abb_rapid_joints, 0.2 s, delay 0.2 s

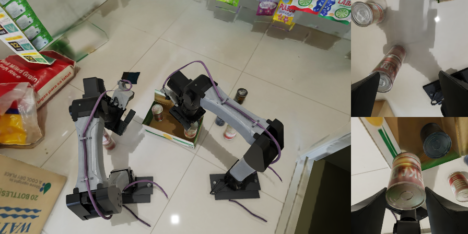R joints 42 89 87 -76 -1 -1, 202 -43 182, 13 14 -98, 69 -73 -1, 53. L joints 8 63 71 -76 10 40, 201 252 210, 41 -12 -90, -53 -84 -13, 83. Camera -158 19 900, 48 0 -88, -3 -100 -2
T_ROB_R: MoveAbsJ [42.0,88.9,86.7,-76.5,-1.2,-1.1], vmax, fine, tool0;
T_ROB_R: g_MoveTo 52.8;
T_ROB_L: MoveAbsJ [8.3,62.7,71.4,-75.6,10.2,40.2], vmax, fine, tool0;
T_ROB_L: g_MoveTo 83.1;

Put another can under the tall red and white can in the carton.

T_ROB_R: MoveAbsJ [44.0,88.4,86.4,-73.5,0.0,0.4], vmax, fine, tool0;
T_ROB_R: g_MoveTo 38.9;
T_ROB_L: MoveAbsJ [17.5,64.1,73.1,-78.2,6.6,45.8], vmax, fine, tool0;
T_ROB_L: g_MoveTo 82.3;
